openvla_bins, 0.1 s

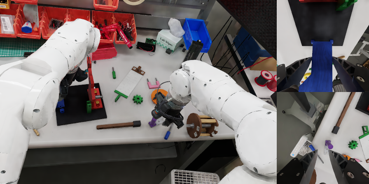R 93 106 907, -21 51 83, -54 -77 34, 29. L -318 6 887, -49 59 64, 28 80 -53, 52. Camera 858, 18 -58 -79

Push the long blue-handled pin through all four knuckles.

130 131 129 136 128 117 90 128 128 128 128 128 128 34
